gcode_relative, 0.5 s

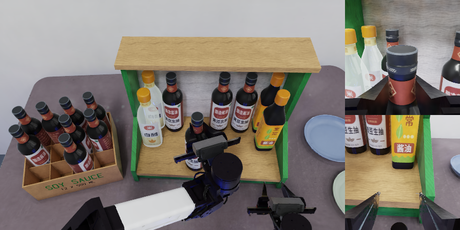R 288 -242 116, 97 0 -26, 0 -100 0, 46. L 390 -23 276, 95 32 -2, 32 -95 0, 28. Camera -21 3 871, 60 5 -80, 2 -100 -5

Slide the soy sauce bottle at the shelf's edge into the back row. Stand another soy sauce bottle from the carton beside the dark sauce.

T1 G91 G1 X0.0 Y0.0 Z0.0 A0.0 B0.0 C0.0 S46.2
T2 G91 G1 X-3.8 Y-0.3 Z0.5 A-0.3 B-0.4 C-0.6 S47.3
